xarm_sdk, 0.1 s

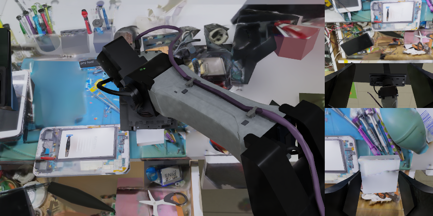R 362 45 92, 44 3 -90, 4 -100 -2, 60. L 268 273 323, 47 1 -88, 0 -100 -1, 87. Camera -5 -1 721, 54 3 -84, 0 -100 -3
right.set_servo_cartesian([361.8, 45.5, 91.6, -179.0, -26.4, 1.7])
right.set_gripper_position(583)
left.set_servo_cartesian([268.5, 272.9, 323.5, -179.7, -27.9, 0.0])
left.set_gripper_position(850)

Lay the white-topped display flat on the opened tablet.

right.set_servo_cartesian([362.3, 79.0, 93.7, -180.4, -26.9, 2.4])
right.set_gripper_position(410)
left.set_servo_cartesian([268.3, 272.8, 323.5, -179.7, -27.9, 0.0])
